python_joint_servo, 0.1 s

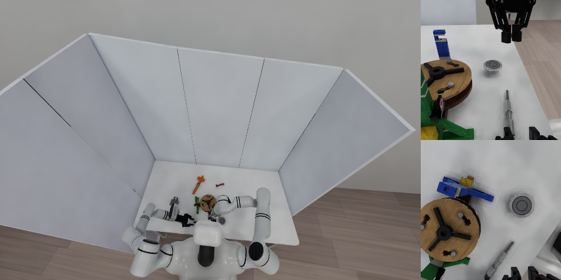R joints 70 88 -146 -105 -105 -69 -25, 218 -16 140, -3 22 -98, -90 -43 -6, 18. L joints -18 -99 109 45 76 78 301, 227 124 48, -8 -81 -58, -100 8 2, 30. Camera -51 -41 1334, 63 2 -77, 2 -100 -2
right.servo_j([1.228, 1.539, -2.544, -1.839, -1.827, -1.206, -0.435])
right.gripper.move(0.018)
left.servo_j([-0.310, -1.732, 1.897, 0.788, 1.322, 1.355, 5.252])
left.gripper.move(0.030)

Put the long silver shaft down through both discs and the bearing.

right.gripper.move(0.019)
left.servo_j([-0.357, -1.757, 1.886, 0.669, 1.311, 1.366, 5.325])
left.gripper.move(0.029)
